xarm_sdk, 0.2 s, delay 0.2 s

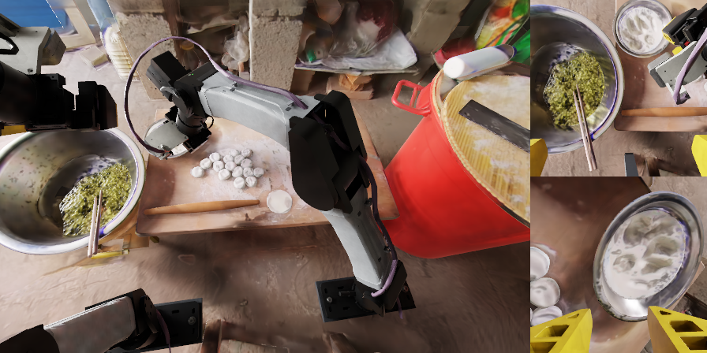R 406 156 102, 30 32 -90, 67 60 44, 36. L 273 272 314, 44 -1 -90, 1 -100 1, 94. Camera -10 39 601, 49 -13 -86, -13 -99 7
right.set_servo_cartesian([405.5, 155.9, 102.1, 154.0, -2.0, 133.2])
right.set_gripper_position(323)
left.set_servo_cartesian([272.9, 271.9, 313.7, 179.1, -26.2, 0.7])
left.set_gripper_position(850)

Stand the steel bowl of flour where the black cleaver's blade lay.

right.set_servo_cartesian([400.3, 148.6, 98.8, 156.2, 0.0, 133.6])
